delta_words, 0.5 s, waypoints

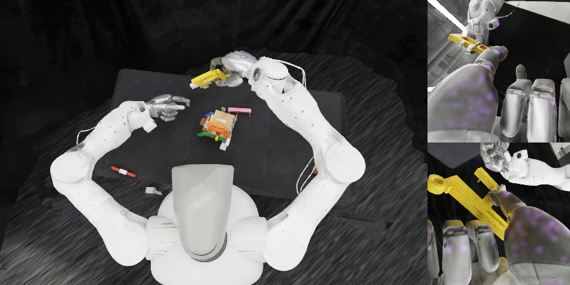R -5 819 491, -62 78 -1, 27 20 -94, 9, tips -39 -86 194, -40 -102 194, -24 -78 98, -3 -82 92, 18 -87 80. L -121 955 445, 92 -24 -31, 38 71 59, 30, tips -45 74 197, -44 111 197, -25 75 101, -5 78 96, 15 80 86. Camera 1288, -1 96 30, 100 1 0

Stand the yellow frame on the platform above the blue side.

R right 62 down 172 away 46 tipnear 8 cw 26 tipleft 22 close 9t500501500i500500500r500500500 L right 0 open 3t500500500i500500500l500500500
